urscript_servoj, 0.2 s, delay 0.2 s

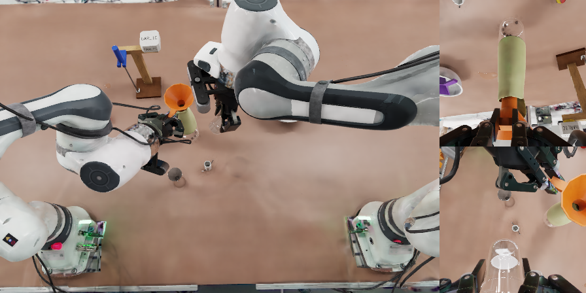R joints 40 -1 20 -111 14 114 -49, 239 3 352, -16 15 -98, 96 25 -12, 46. L joints -38 -30 -22 -161 59 160 87, 283 149 290, 67 -25 -70, 34 94 -1, 16. Camera -82 9 1055, 33 0 -94, -1 -100 -1
servoj([0.7063, -0.0101, 0.3419, -1.9329, 0.2428, 1.9942, -0.8543]) # right
rq_move(116) # right
servoj([-0.6684, -0.5303, -0.3834, -2.8035, 1.0236, 2.7909, 1.5263]) # left
rq_move(208) # left

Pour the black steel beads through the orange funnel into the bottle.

servoj([0.7177, -0.1081, 0.3679, -2.0882, 0.1133, 1.9661, -0.7008]) # right
rq_move(235) # right
rq_move(255) # left
